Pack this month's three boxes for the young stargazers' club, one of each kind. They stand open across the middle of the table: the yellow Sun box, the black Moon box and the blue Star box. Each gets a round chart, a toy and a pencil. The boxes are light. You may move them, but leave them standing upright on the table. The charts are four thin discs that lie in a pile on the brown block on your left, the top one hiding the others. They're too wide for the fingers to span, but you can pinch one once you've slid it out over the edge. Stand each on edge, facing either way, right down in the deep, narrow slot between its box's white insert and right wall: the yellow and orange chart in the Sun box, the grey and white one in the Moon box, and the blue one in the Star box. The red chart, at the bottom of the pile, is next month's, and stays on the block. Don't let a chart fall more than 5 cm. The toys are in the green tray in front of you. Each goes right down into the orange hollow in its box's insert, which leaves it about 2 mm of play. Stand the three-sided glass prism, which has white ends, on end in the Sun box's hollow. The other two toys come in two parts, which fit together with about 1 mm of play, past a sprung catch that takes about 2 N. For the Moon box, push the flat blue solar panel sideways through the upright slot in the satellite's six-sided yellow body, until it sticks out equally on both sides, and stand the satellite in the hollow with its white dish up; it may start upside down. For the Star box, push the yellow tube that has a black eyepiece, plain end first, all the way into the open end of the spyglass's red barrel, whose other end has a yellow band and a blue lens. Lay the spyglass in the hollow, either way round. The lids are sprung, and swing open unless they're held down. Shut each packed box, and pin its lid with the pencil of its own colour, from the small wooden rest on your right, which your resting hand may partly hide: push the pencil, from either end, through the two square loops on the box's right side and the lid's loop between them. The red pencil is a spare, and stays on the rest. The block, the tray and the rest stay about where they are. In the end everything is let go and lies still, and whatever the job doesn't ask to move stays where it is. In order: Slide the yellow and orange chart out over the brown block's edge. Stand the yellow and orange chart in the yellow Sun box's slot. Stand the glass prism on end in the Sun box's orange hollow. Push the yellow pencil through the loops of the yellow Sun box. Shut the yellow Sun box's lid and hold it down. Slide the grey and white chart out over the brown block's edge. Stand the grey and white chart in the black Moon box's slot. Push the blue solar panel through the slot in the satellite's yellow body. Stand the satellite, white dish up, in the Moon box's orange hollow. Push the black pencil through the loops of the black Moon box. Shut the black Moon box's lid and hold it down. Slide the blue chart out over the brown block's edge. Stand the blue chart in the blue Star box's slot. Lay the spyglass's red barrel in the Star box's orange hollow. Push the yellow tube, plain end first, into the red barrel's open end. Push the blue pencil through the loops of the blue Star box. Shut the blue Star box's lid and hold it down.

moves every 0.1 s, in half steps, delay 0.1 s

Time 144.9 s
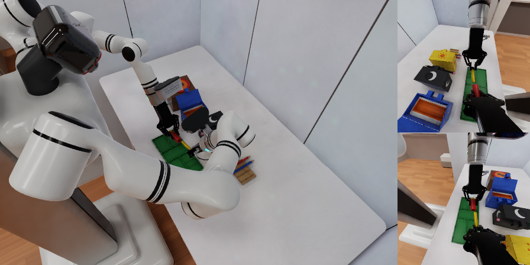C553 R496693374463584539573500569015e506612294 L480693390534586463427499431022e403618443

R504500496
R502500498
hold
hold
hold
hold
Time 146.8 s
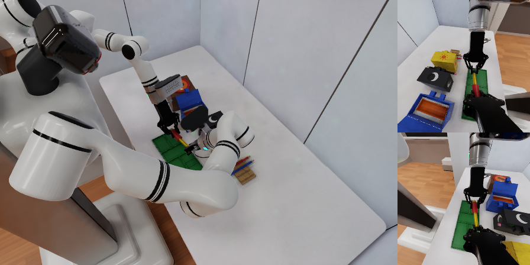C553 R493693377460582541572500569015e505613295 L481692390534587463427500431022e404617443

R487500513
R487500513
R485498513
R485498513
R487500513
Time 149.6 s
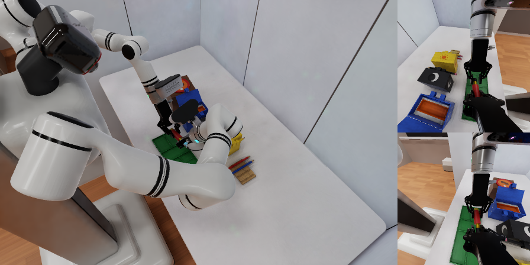C553 R487692383460582541571500570024e505614299 L481692390534586463427500431022e404617443

R529454476
R536490468494514500496 L507492514498486500490
R545516457488530501500 L518484527494474500490
R557526450486536501500 L522480535494468498490
R557524452488536501500 L520480535494468498490
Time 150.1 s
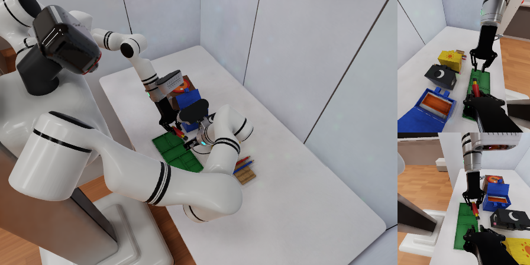C553 R495687375465584542580504559021e507611291 L483690393539586465436498423022e402618443

R557524452488536501500 L520480533494470498490
R555524453488536501500 L520480535494470500490
R553524457488536501500 L518482533496470500490
R550522459488536501500 L518484531498470500490
R546520465488536501500 L518486527498470500490
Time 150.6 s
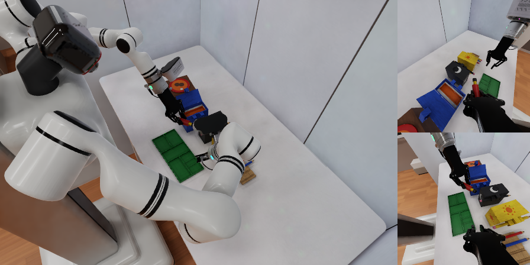C553 R508693364477588542595511530021e505610283 L488685402547584474460494408022e399619442

R542518467490534501500e487510483 L518488525498470500490
R538518474490534501500e487512487 L513490523500468500490
R531520476490536505500 L513492523502468502490
R525516484492534504500 L513494521502470502490
R527516488492536504500 L513494519502472502490
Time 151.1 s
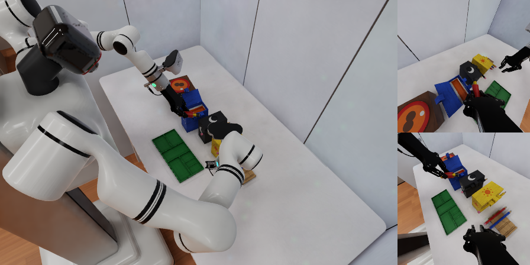C553 R518698357488591539599515496021e503612279 L492682409552585488489493401022e400623438

R523514491492536504500 L511494517504470502490
R522514495492536504500 L513494519504470502490
R518512497492534504500 L513494515504472502490
R516512501492534504500 L511496517504470502490
R516512503492534504500 L511496517504470502490
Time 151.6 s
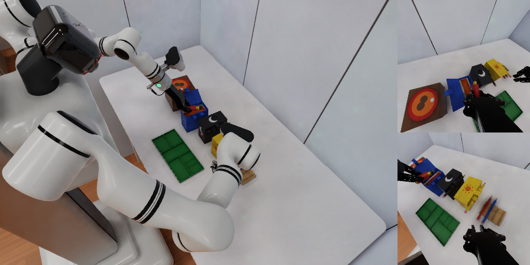C553 R524701355496594535591518462021e502613280 L494681415551586505517496402022e406626433

R516512501494534504500 L509498517504470502490
R516510501494534504500 L509500513502474502490e537496488
R516510501492534504500 L509502513502478504490e536492494
R514510503492530504500 L507506510504486502490
R512508503494526502500e493514522 L506508504502492500490
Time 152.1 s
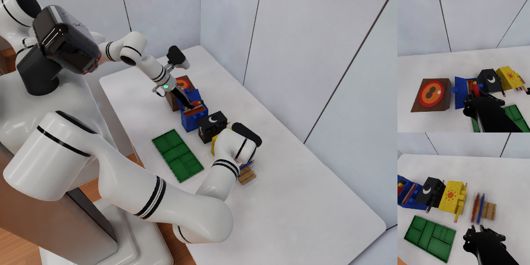C553 R528704355502596530573519434021e502615284 L496681420546586520540499408022e414627428

R510508501496522502500e493514518 L502512500500496502490
R506508502496520504500 L502510504500496500490e509490511
R508508500496520504500 L504508502500496500490e509488513
R510504503496520502500 L502508506502496502490
R506506502496516502500 L502506504
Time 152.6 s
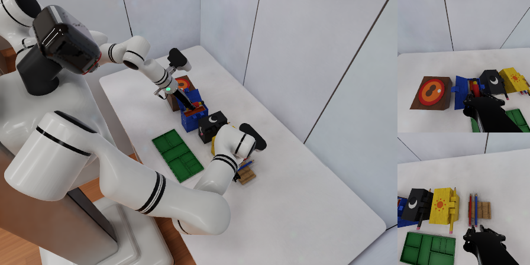C553 R530706355505597525557518420021e501617288 L497684420545587522545500411022e415626428

R504502502498506500500 L500504500
hold
hold
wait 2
R500506504 L500514500
R500512504 L500524498
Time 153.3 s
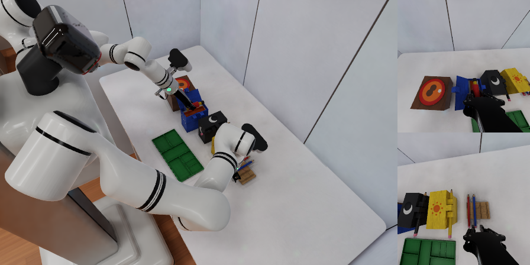C553 R531706356505597524553517417021e501617290 L497684421544587523545500411022e416626428

R500512504 L498526498
R500512504 L500516498
R500514506 L500512500e499492512
R500514504 L500508498e501490514
R500512504 L500506504
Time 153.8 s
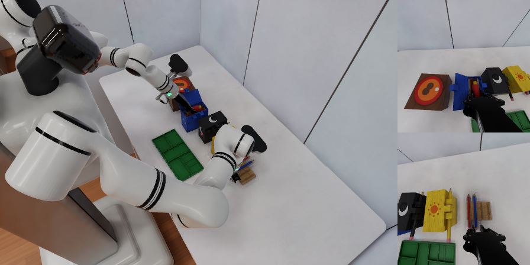C553 R531709356505597524553517417021e501618291 L497689420544587523546500411022e415627428

R500510504 L500506504
R500510504 L500506502
R500510504 L498506502
R500506502500500500479 L500504502e501492510
R500502502500500500479 Le503492510
